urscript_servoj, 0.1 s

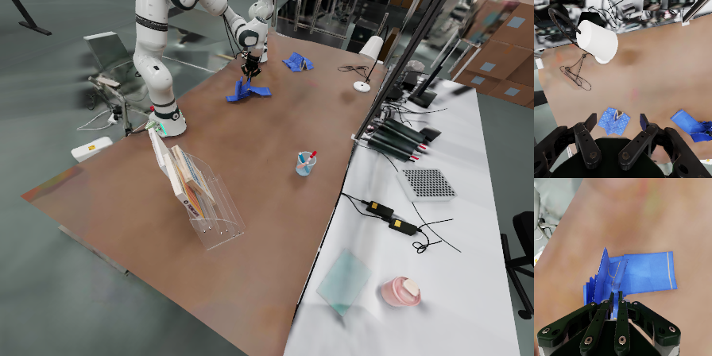R joints 65 19 2 -116 13 130 -66, 197 14 127, -18 1 -98, 81 57 -14, 12. L joints -2 8 -1 -79 3 87 9, 594 518 485, 1 5 -100, -21 -98 -5, 85. Camera 857 -1154 869, -20 55 -81, 89 45 9
servoj([1.1336, 0.3401, 0.0356, -2.0195, 0.2296, 2.2697, -1.1500]) # right
rq_move(218) # right
servoj([-0.0403, 0.1455, -0.0246, -1.3767, 0.0564, 1.5199, 0.1486]) # left
rq_move(0) # left

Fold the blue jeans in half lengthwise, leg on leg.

servoj([1.1774, 0.1888, 0.0217, -1.9995, 0.1338, 2.1230, -1.0118]) # right
rq_move(254) # right
